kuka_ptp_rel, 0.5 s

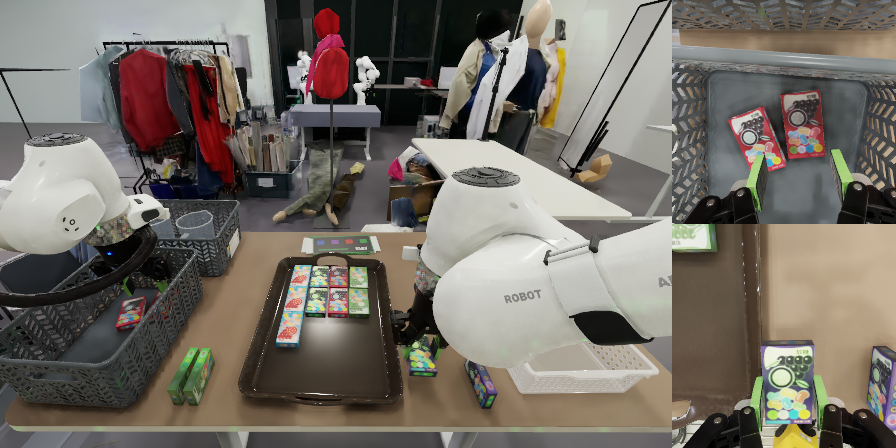R joints 25 -19 14 -155 5 144 37, 328 -149 69, 9 6 -99, -1 -100 -6, 45. L joints -4 -14 5 -149 6 146 -12, 470 414 80, 17 3 -98, 14 -99 -1, 57. Camera -17 0 532, 86 0 -51, 1 -100 0

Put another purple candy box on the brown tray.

R: PTP_REL {A1 0.29, A2 8.95, A3 2.14, A4 9.71, A5 0.13, A6 1.07, A7 3.11}
R: GRIP(44.2)
L: GRIP(58.0)
